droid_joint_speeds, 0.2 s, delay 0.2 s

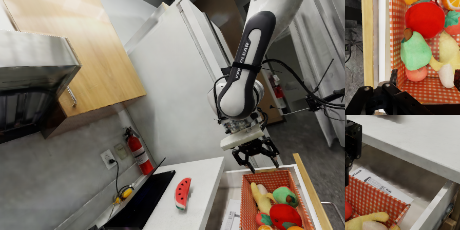R joints -12 10 3 -132 1 133 74, 475 -67 207, -17 4 -99, 98 13 -16, 72. Camera 329 444 565, 64 -76 -7, -71 -55 -44

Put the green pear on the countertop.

[0.02, 0.21, -0.04, -0.05, -0.03, 0.22, 0.03, 0.14]
